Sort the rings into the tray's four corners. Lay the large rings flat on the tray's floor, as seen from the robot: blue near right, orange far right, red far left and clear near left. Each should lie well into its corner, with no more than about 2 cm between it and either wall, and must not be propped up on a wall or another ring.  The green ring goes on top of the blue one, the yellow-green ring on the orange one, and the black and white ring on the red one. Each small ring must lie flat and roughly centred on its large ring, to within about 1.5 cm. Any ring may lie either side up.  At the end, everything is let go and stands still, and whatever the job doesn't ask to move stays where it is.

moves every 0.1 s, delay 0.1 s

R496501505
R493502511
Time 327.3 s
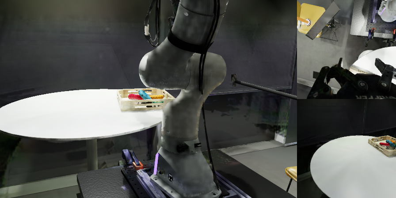C514 R544507525523597491414516451088e537447411

R482506527500501501500
R471510542501502502500
R459514559502505503500
R452518570502507504500
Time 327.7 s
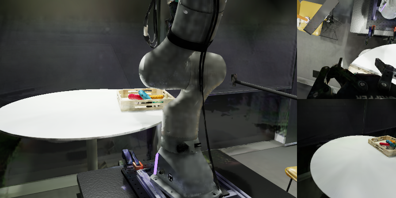C514 R540510530522597492414516451088e536445416

R449522575502509506500
R449524578502511507500
R451526578503512508500
R452526577503513508500
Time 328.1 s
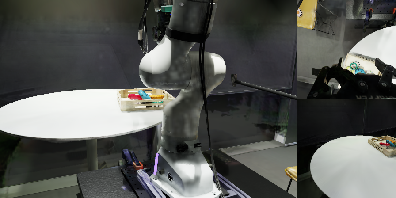C514 R526517550516598494410512458088e531444434

R452527576504513508500
R451529575504513509500
R451531575504512508500
R451533575503512508500
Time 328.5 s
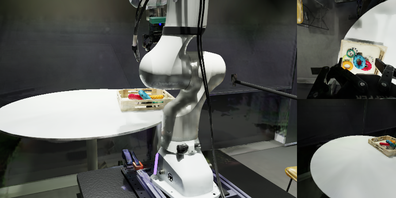C514 R513527570507600497405506469088e525446453

R455532570502510506500
R458531565502508505500
R468523552502505503500
R475516540501504502500
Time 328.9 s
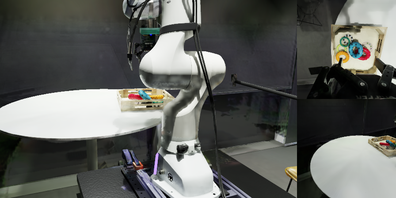C514 R501538588502600499403501477088e520453469

R484506526501503502500
R489498517501502502500
R493495510
R494494507
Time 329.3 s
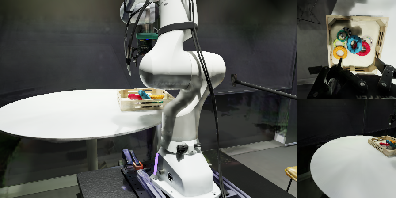C514 R497542594501600499403501478088e517457476

R495495505
R495496504
R496497503
R498499502
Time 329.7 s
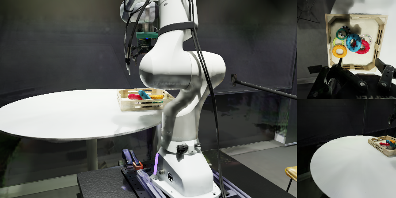C514 R496541596500600500402500478088e517457477

hold
hold
hold
hold
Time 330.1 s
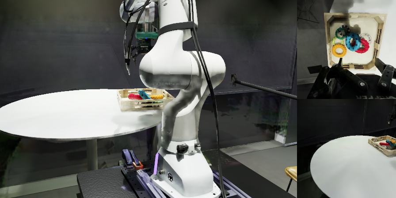C514 R496541596500600500402500479088e517458477

hold
hold
hold
hold
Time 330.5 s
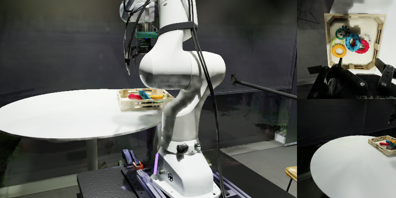C514 R496541596500600500402500479088e517458478

R505503497500499499489
R509506494500497499489
R515520490500490499491
R520533487501483499500
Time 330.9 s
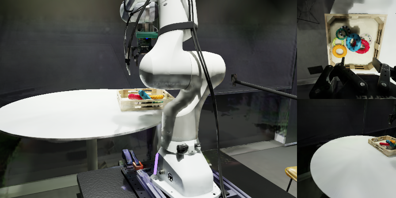C514 R497542596500600499402500479077e517458478

R524549485502476498500
R527559483503470498500
R529564481504467498500
R529565481504465498500
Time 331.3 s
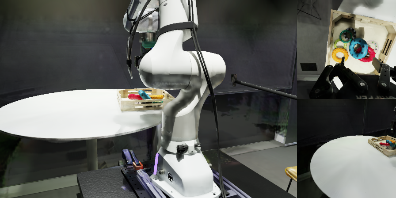C514 R502556593501600498409500459077e518458478

R527560481504468497500
R525554482504471497500
R520539485504477498500
R517526487504483499500
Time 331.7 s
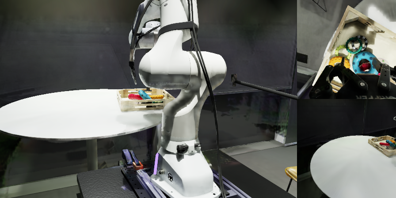C514 R510574588503600500423502436077e520459479

R511513491504488499500
R506504494504492499500
R502500496504494499500
R501498496503494499500
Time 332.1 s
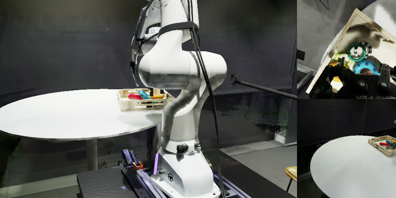C514 R513579586503600500428502431077e521459479

R502498496503494499500
R502498496503495499500
R502498495503496500500
R502498495502497500500
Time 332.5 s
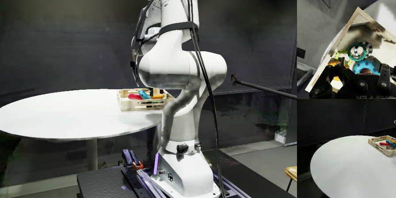C514 R513579587504600502430504428077e521458479

R502498496
R501498498
hold
hold
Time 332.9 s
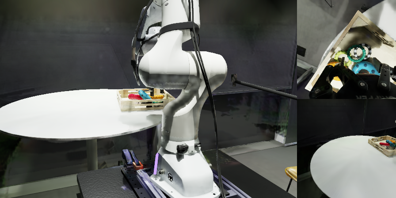C514 R514579585503600504432505427077e522457477

R499501502
R500502502
R500502502
R500502502
R500502502
R500502502
R500502502
R501506501
R503510501
R504520501499501501500
R504528500
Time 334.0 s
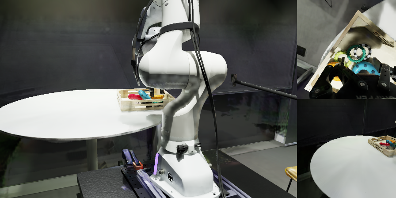C514 R514580585503600504432505427077e522458478

R503528501
R500525501
R498515501
R497507501
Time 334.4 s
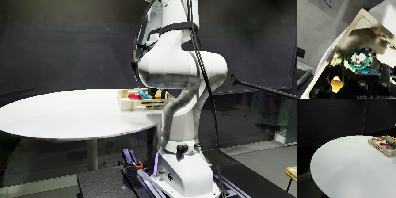C514 R516587585504600503431505427077e522460481

R497501501
R497499501
R497499501
R497500501
R498500500500501502460
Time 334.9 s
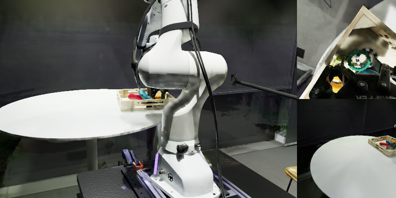C514 R515589585504600503432505427077e522461482

R499500500500501501460
R499496500500500501460
R499492500500500500460
R498478501500500500460
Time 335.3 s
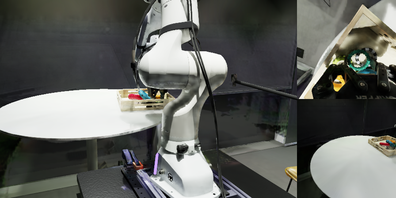C514 R515589585502600503431504428063e522460482

R497465502500500500460
R489446509499503500460
R482432513498506500490
R471432525497514500490
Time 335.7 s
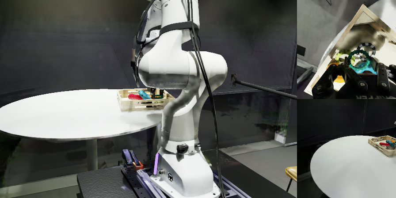C514 R514582587502600505431505427063e522459480

R461439533497521500490
R454462542496527501490
R450484549495531500490
R451515554495532500490
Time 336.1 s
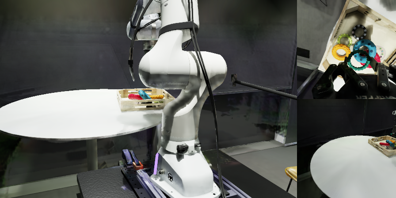C514 R502560597499600504419502441063e519460480

R453537557495531499490
R461560551495524498490
R469572545496518497490
R480569533497512497490
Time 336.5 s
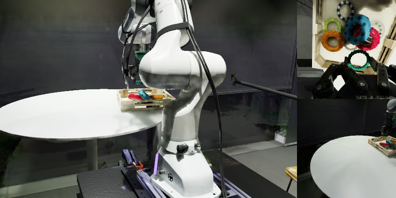C514 R489569611497600502407498464063e513473493

R487560523498508497490
R493540517500505497490
R495524513501504497490
R497513510501504497490
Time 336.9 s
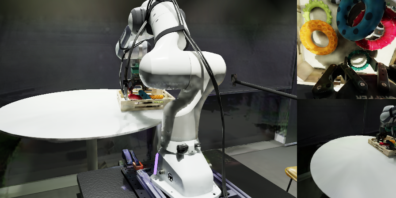C514 R485588616498600499405498469063e510488503

R498507508501504497490
R498504506501504497490
R498503505501503497490
R499502504501503497490
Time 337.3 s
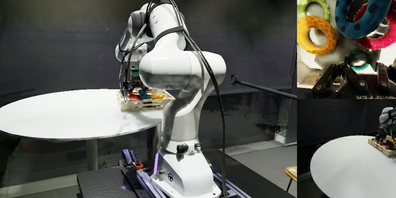C514 R485591617498600499405498469063e509490504

R499502504501503497490
R499502504501503497490
R499502504501503497490
R499502504501503498490
R499502503
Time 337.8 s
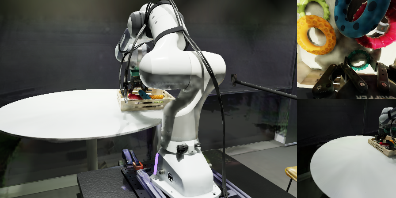C514 R485591618499600499405499470063e509491504

R500501502
hold
hold
hold
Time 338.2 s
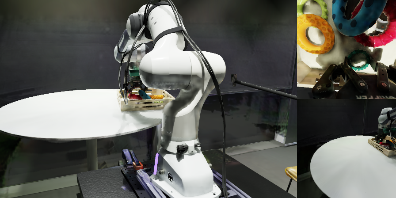C514 R484591618500600500404500472063e508492504

hold
hold
hold
R501494499499500500514
R501487499499500500509
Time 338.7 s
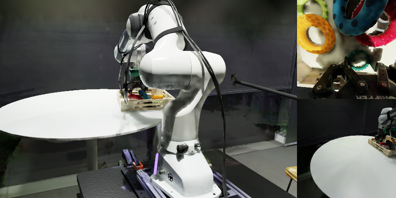C514 R484591618500600500404500472063e508492504

R506472497499500500509
R512459493
R527458486493508497500
R540461479488515495500
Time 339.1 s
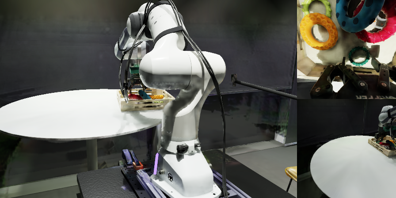C514 R486586620500600501404501473072e509491504

R546474478485519494468
R547487479485520494468
R537497484488515496470
R527503489492510497480
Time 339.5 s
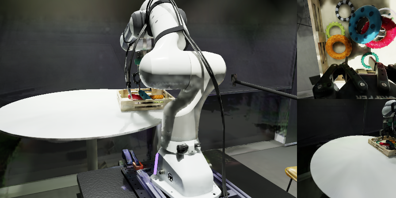C514 R499577614505599488401504490055e511489504

R514504493495506499490
R506502495496503500500
R502498495497502500500
R501497496
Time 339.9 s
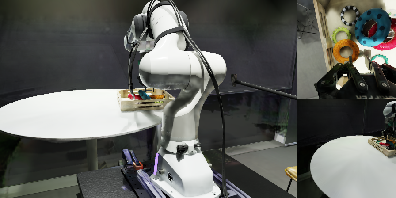C514 R504579613507599484400506496040e513491505

R501497496
R501497496
R501498497
R501499498
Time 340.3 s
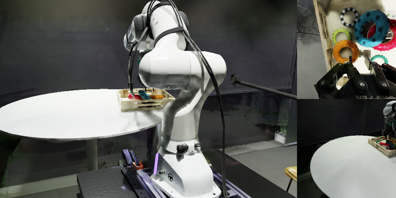C514 R504578612507598483400506497040e513492505

hold
hold
hold
hold
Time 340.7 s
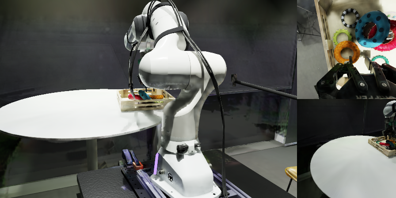C514 R504578612507598482400506497040e513492505

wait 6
R501504499
R502508498
R503518496501501500500
R504528494502501499500
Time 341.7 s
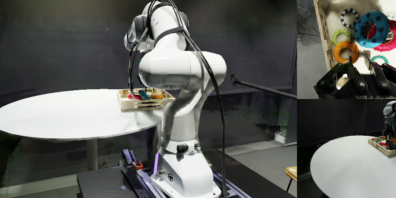C514 R504579612506598482400506497040e513492505

R503529494
R502526494
R501516495
R500508497
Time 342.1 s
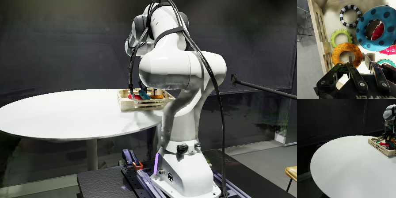C514 R505586611506598482400506498040e513492505

R500504498
R500502499
R500502498
R500501496
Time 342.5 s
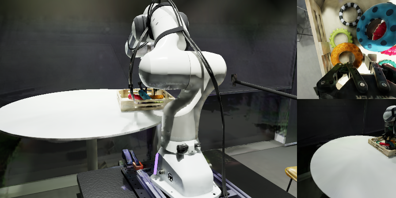C514 R505588611506598483400506498040e513492505

R501500495500500499461
R502499495500500499461
R501494497500500499463
R500491498500500499473
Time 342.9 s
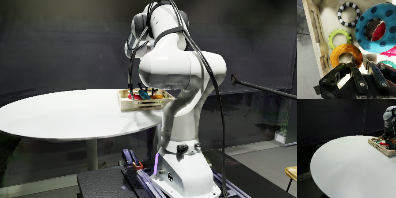C514 R504588610506598483400506499026e513491505

R496483504502500500474
R493477510503500500475
R494482523509500503475
R495490535514500505490
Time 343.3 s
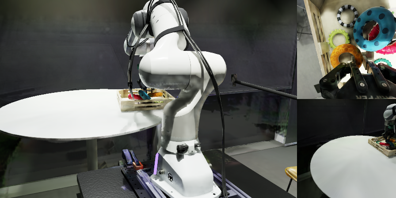C514 R503583611505599486400505499026e513488503

R499506534512500505490
R501519526508500505490
R502524517504499504490
R501524513502499503490
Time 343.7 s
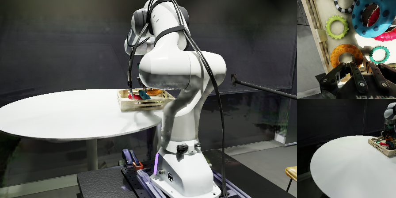C514 R502583620503600498400503500026e513488503

R499520510501498503490
R498516509500498503490
R498511508500498503490
R498508508500498503490
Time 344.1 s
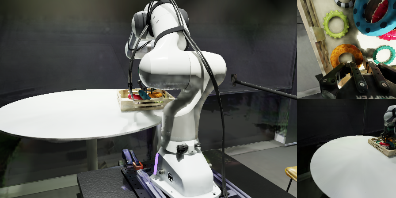C514 R503587620502600499400502501026e513489504

R498506508500498503490
R498506508500498503490
R499506508500498503490
R499505508500498502490
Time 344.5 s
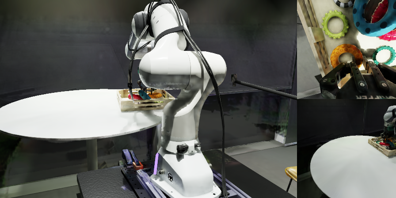C514 R503588620502600499400502501026e513490504

R500503509
R499500507
R498499504
R498499501
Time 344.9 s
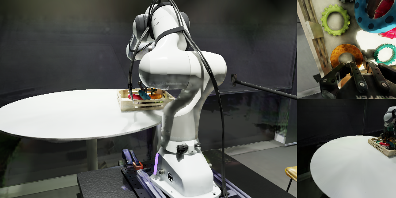C514 R503589622500600500400500499025e514492505

R499499499
R500499497
R501499496
R501499497
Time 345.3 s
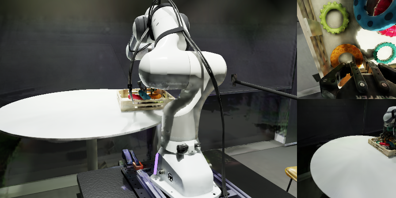C514 R502589623500600500400500499025e514493506

R501499497
R501499498
R501499498
R501499499
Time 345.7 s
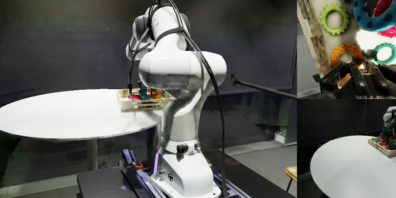C514 R502589623500600499400500499025e514493506

R501499499
R502493498500500500514
R502488497500500500510
R506481491500507500510
R509475486500513500500
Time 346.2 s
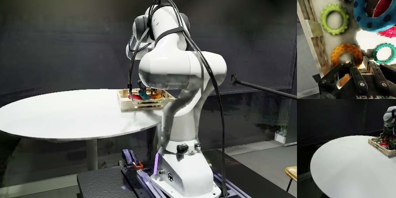C514 R502588623500600499400500499034e514492506

R513475478500526500500
R514478471500536500500
R514483466499542499540
R513487464500545499540
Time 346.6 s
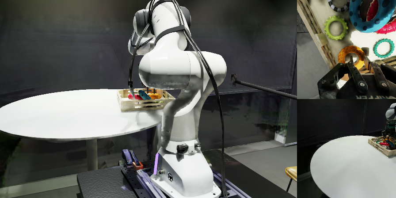C514 R506582620499600499403500523036e514487503

R513492464501547499540
R514495464502548499533
R516498463502548500524
R516500462502547500514
